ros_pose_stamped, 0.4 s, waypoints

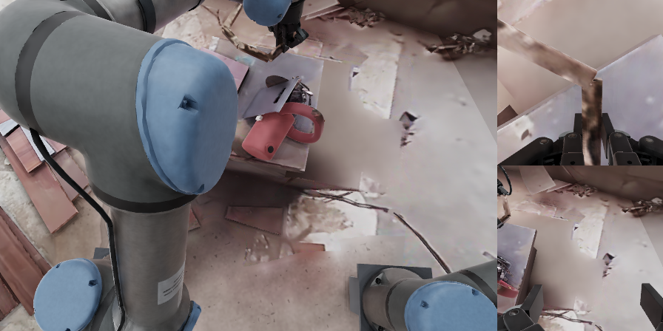R 373 -358 639, 50 2 -86, 3 -100 -1, 87. L 618 -37 263, -1 -1 -100, -67 -74 1, 18. Camera 74 -4 959, 29 5 -96, 6 -100 -4
right_pose: {position: {x: 0.3727, y: -0.3584, z: 0.6393}, orientation: {x: -0.965, y: -0.014, z: -0.261, w: 0.007}}
right_gripper: {position: 0.0870}
left_pose: {position: {x: 0.6184, y: -0.0370, z: 0.2625}, orientation: {x: 0.932, y: -0.362, z: -0.002, w: 0.004}}
left_gripper: {position: 0.0184}

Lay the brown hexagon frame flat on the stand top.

left_pose: {position: {x: 0.5665, y: -0.1193, z: 0.2395}, orientation: {x: 0.931, y: -0.366, z: 0.000, w: 0.004}}
left_gripper: {position: 0.0000}
